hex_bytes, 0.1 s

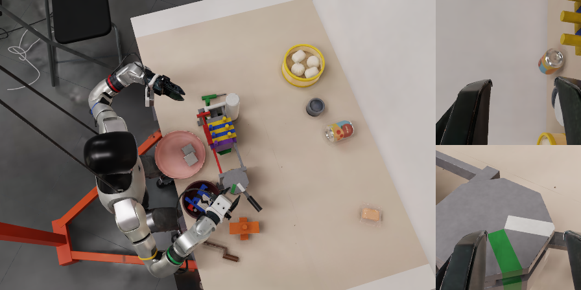R 51 1241 226, 58 35 73, 78 2 -63, 37. L -124 1168 542, 88 9 -47, -16 98 -11, 31. Camera 1413, 0 95 30, 100 0 0

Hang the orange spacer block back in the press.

7448EA75F7F47FB83789A800800800800800800A27
